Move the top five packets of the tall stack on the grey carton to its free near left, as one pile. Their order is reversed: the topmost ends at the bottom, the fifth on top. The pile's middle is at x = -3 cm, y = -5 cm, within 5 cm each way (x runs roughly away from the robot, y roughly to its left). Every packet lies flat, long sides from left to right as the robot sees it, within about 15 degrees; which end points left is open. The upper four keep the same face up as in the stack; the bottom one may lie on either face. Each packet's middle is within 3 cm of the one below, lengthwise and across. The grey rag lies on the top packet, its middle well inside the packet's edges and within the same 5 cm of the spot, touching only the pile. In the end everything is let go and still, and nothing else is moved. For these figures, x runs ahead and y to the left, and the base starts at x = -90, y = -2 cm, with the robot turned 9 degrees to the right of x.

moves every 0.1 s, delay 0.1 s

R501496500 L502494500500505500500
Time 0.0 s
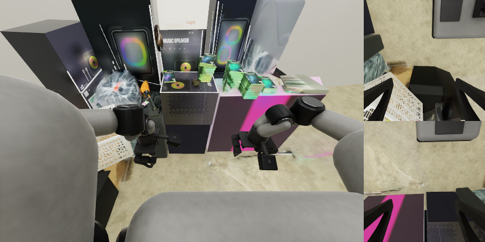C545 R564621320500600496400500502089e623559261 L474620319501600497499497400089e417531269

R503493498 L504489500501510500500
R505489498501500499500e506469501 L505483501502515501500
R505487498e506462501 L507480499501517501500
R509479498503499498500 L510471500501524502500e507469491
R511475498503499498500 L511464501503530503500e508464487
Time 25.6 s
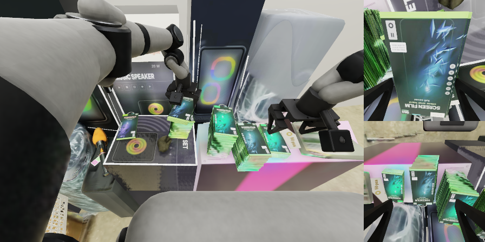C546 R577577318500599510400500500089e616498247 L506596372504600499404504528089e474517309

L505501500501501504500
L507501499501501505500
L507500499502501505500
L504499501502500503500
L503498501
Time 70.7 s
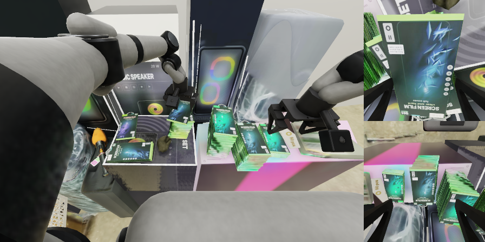C546 R576577316500599510400500500089e614497245 L501600370503600499405504530089e466521308

hold
hold
hold
L502499501
L502499501
L504499500
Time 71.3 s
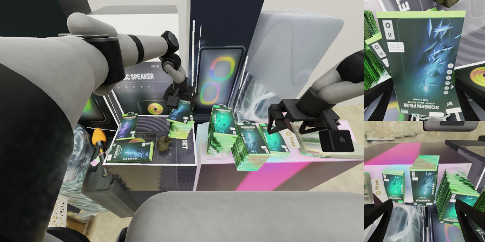C546 R576577316500599510400500500089e614497245 L502600370503600500405503530089e467521308

L506499499
L505500499501499502500
L504501498501499503500
L502502498501500505500
L502502499501500506500
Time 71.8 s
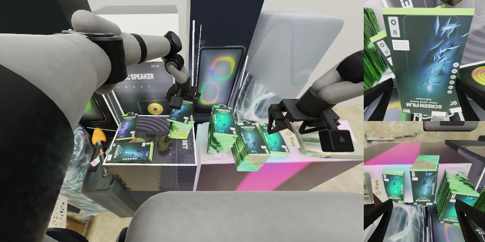C546 R576577316500599510400500500089e614497245 L504600370501600501404501529089e468520308

L503501499501500504500
L501500499501500503500
L499500499500500502487
L500500498500501501487
L501500498500501500491
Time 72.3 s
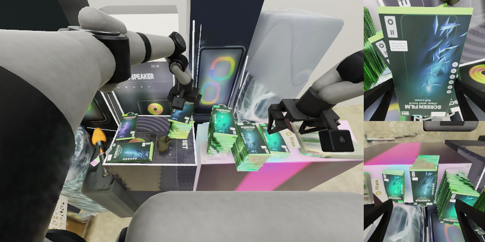C546 R576577316500599510400500500089e614497245 L505601370497600502404496529085e470519308

L499500499500500500492
L497500500500499500492
L497493500
L498487500e505490497
L500481500e507487497
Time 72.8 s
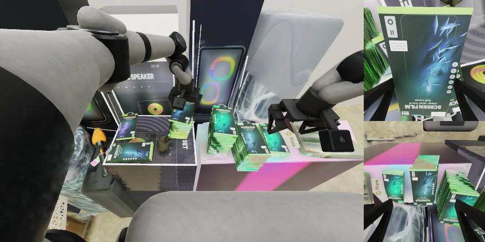C546 R576577316500599510400500500089e614497245 L504599370496600503404495528085e470518308

L502480500
L506487498
L503495498
L503499498
L503499498
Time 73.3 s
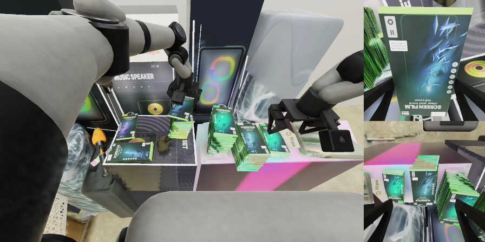C546 R576577316500599510400500500089e614497245 L504594370496600503404496528085e471515307

L503499498
L503499498
L502499499
L502499499
hold
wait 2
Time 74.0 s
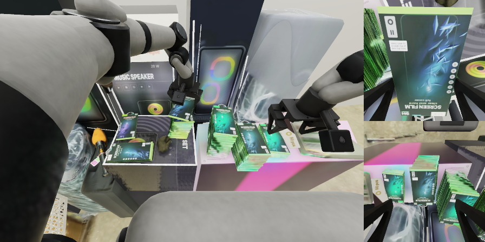C546 R576577316500599510400500500089e614497245 L505594370497600503404496529085e471514306

L495499498500496500490
L491499495500492500490
L483499493501486501490
L477498491501482501490
L470498486501475500490
L466498484502470500490
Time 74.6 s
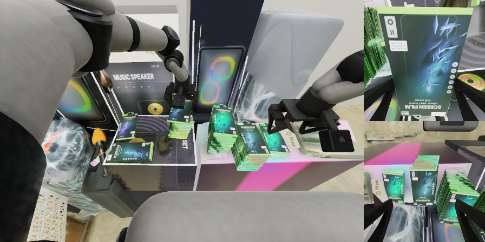C546 R576577316500599510400500500089e614497245 L499595364498600501400498503085e464509301

L462498481502469500490
L463496482502468500490
L463497481501468500490
L464498480501468500490
L464499479501469500490
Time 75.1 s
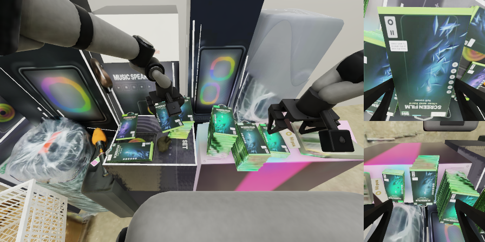C546 R576577316500599510400500500089e614497245 L483596355498600502413499450085e450499288

L465498479501469499490e474490471
L465501479501468499490e475493472
L464505477500468499490
L464513476500468500490
L466518477501468499490
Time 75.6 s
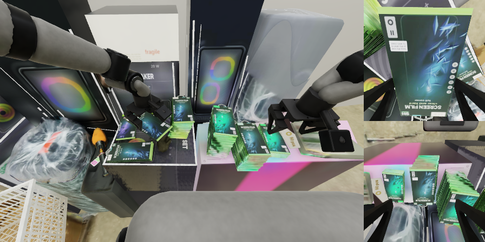C546 R576577316500599510400500500089e614497245 L465599344497600501453499412085e440496276

L467524477501469499490
L465528476501469499490e476514487
L469535476500472499490e476520492
L473540477500474498490
L485535486500484498490
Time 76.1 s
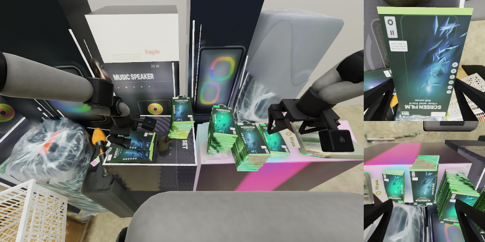C546 R576577316500599510400500500089e614497245 L449614333498600502501502400085e432502272

L495529493500494499490
L499520500
L500514501
L501506502500500500514
L500502502500499500506e496504500
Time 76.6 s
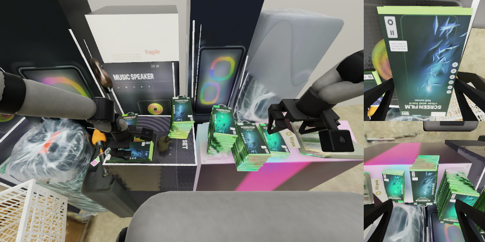C546 R576577316500599510400500500089e614497245 L447624331499600501507501400086e430507275

L500499503501499500505e496503498
hold
L498501496
L499501497
L499501497
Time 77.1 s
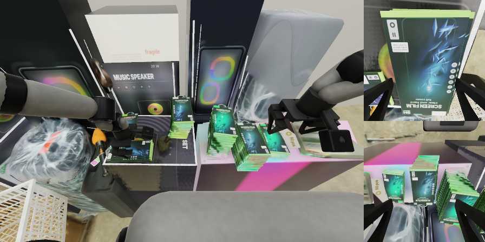C546 R576577316500599510400500500089e614497245 L448623333499600502507503400089e429508275

hold
hold
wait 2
L500492500
L500486500
L502472502500506500500
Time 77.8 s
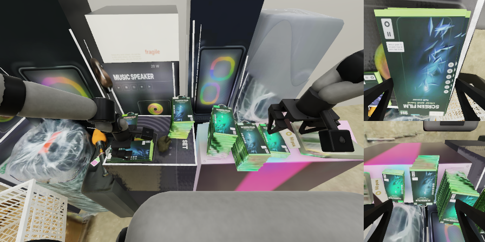C546 R576577316500599510400500500089e614497245 L448622332499600502507502400089e429507274

L504462504501511501500
L511472506502521501500
L515488507503528501500
L517500502501531501500e499501501
L518500502501531501500e499502503
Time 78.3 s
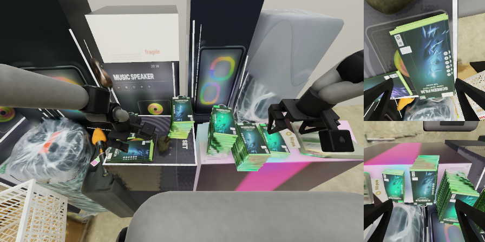C546 R576577316500599510400500500089e614497245 L452613333497600506470504405089e430502270

L519498504501531500500
L517499504501531501500
L517499506502531502500
L517499506503531502500
L518498507503531501500e503502510
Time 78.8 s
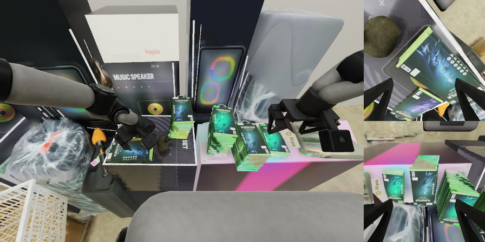C546 R576577316500599510400500500089e614497245 L462613335499600509424505435089e432503273

L517498507502531501500e503504511
L518499507502531500500
L517500505502531501500
L521499505502532501500
L522498507502532500500
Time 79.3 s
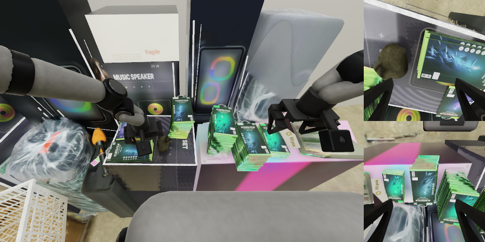C546 R576577316500599510400500500089e614497245 L469613336502599512401504485089e435504279

L520498507502531500496
L520499506502531501500
L520499505502531501500
L520498505501531501500
L516498504501524501500
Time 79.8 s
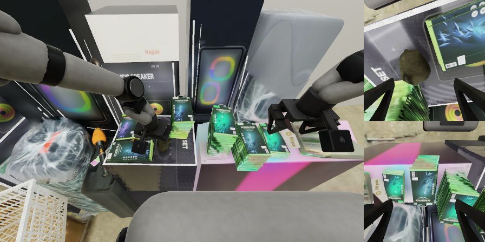C546 R576577316500599510400500500089e614497245 L478613339507599513408501539086e440504285

L513499504501518501500
L511499503500515500500
L510499502500514500500
L506498502500508500500
L504498501500503500500
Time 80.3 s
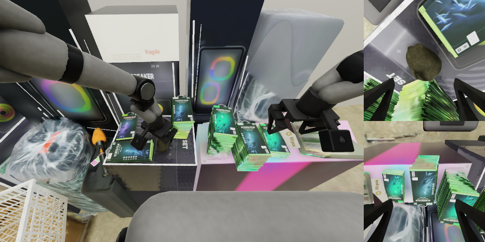C546 R576577316500599510400500500089e614497245 L482614340510599513421500561086e443505288

L502498501
L502498501
L502498501
L502498501
L501498501
L500498501
hold
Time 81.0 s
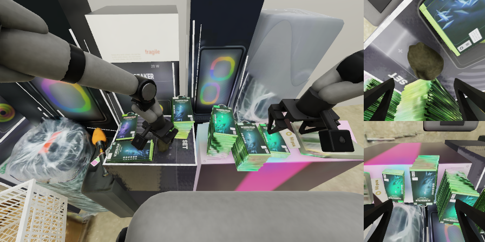C546 R576577316500599510400500500089e614497245 L483614340510599513421500561086e444506289

L500505502
L500512503
L500525501
L500534500
L500530499
L499523497
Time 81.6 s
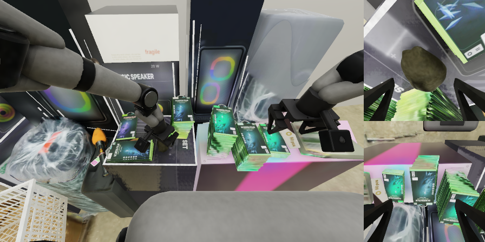C546 R576577316500599510400500500089e614497245 L483624341511599512421501562086e444511292

L498512499500500501460
L497505500500500501460
L497502500500500501460
L498501499500500501478
L498501499501500501479
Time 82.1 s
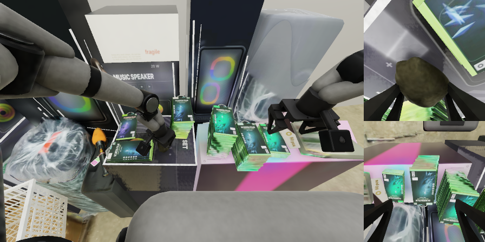C546 R576577316500599510400500500089e614497245 L483626341511599512421501562053e445513294

L498501499500500501479
L498496499
L498490498
L498478498
L501468500
L500470502
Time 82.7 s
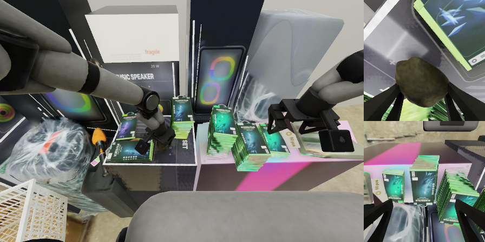C546 R576577316500599510400500500089e614497245 L482621341508599512422499562053e445511293

L500478501
L503487499
L503493499
L504495499
L503496498
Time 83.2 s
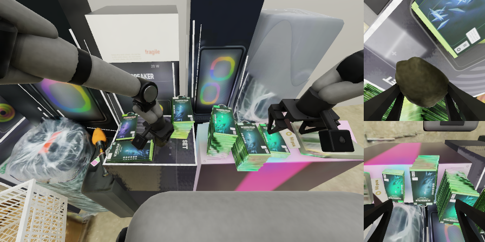C546 R576577316500599510400500500089e614497245 L482616341508599512422498562053e445507290

L503495499
L503496499
L502496500
L501497500
L501498500
hold
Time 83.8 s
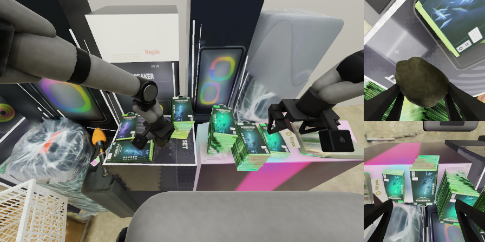C546 R576577316500599510400500500089e614497245 L482615341509599512421500562053e444506290

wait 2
L495499499501498500490
L490499498501496500490
L475499495500492500490
L463499494501488501490
L448500490501483501490
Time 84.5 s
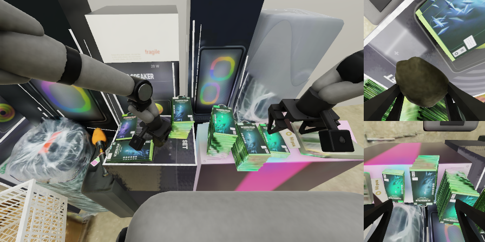C546 R576577316500599510400500500089e614497245 L476615339509599512416501554052e441505285

L441499489501481501490
L440500489501481501490
L444502489501481501490
L462511494501487501490
L475519498501493502490e488513498
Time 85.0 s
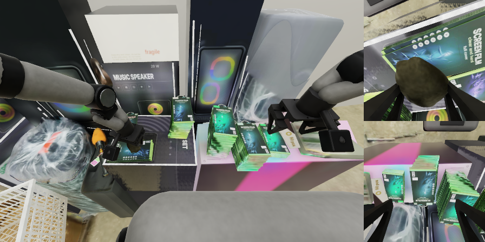C546 R576577316500599510400500499089e614497245 L451615334506599515404501527052e432504276

L490520498e492514503
L495516497
L497508499500500501526
L497503501501500501526
L497502501501500501521
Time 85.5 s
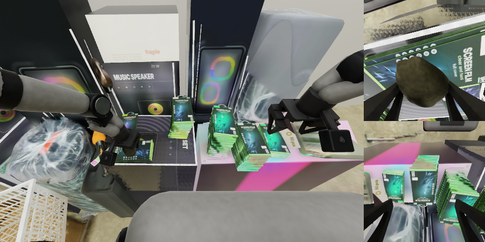C546 R576577316500599510400500500089e614497245 L450621333506599515403502525073e430508276

L497502501
L496502501
L496501501
L497501501
L498500501
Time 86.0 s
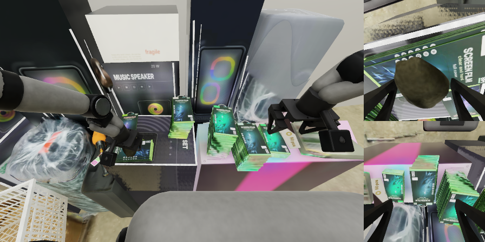C546 R576577316500599510400500500089e614497245 L449621333505599515403501525076e430508275

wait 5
L500494500
L500488500
L500472498
L501459496
L501449483500500499508
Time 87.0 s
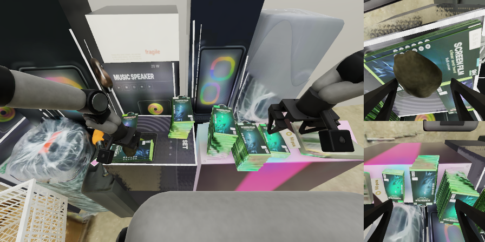C546 R576577316500599510400500500089e614497245 L448613333503599516403499526076e429504270

L499446470500500499508
L498453465499499499510
L497461468500499498506
L501474477500500498505e492498464
L501483484e493502475
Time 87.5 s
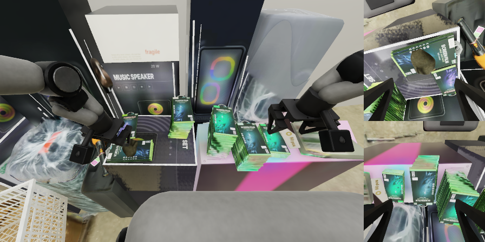C546 R576577316500599510400500499089e614497245 L447593320504599516403499526088e428496252

L501493492
L501498494
L502499497
L502499497
L502499497
L502498497
L501499497
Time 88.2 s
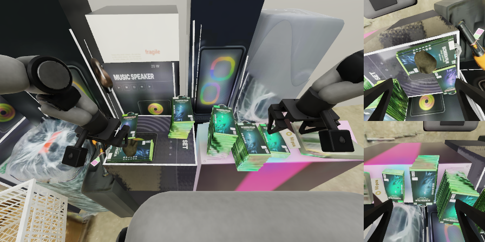C546 R576577316500599510400500500089e614497245 L447591318504599516403500526089e427496247

L500499498
hold
hold
hold
hold
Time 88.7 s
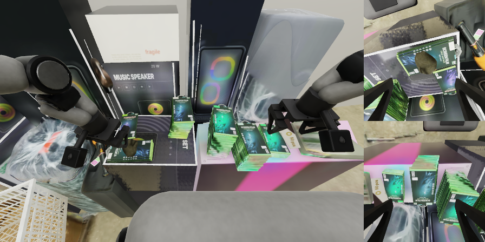C546 R576577316500599510400500500089e614497245 L447591318504599516403500526089e427496247

hold
hold
hold
hold
hold
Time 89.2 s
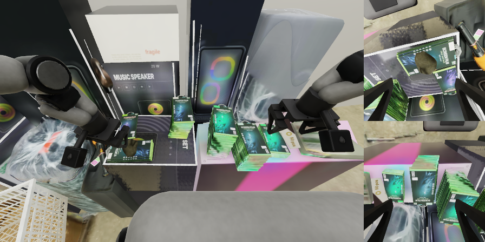C546 R576577316500599510400500500089e614497245 L447591318504599516403500526089e427496247

hold
hold
hold
hold
hold
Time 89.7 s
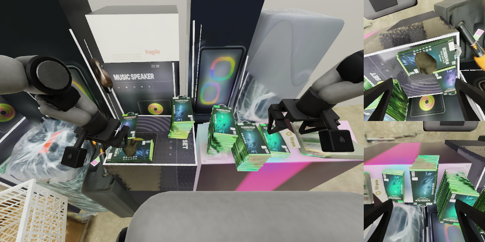C546 R576577316500599510400500500089e614497245 L447591318504599516403500526089e427496247

done
